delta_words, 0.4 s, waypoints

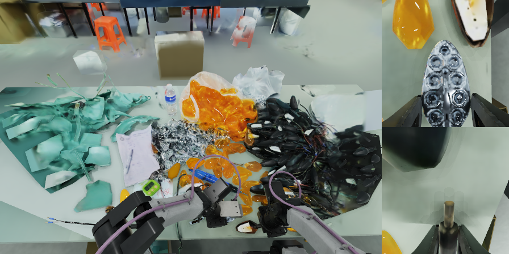R 295 807 194, -2 100 5, 14 5 -99, 15. L 125 769 215, 45 89 1, 4 -1 -100, 41. Camera 827, 0 74 67, 100 0 0

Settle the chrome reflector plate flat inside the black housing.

R right 0 close 4 L right 12 up 1 near 6 ccw 1 tipright 2 close 5
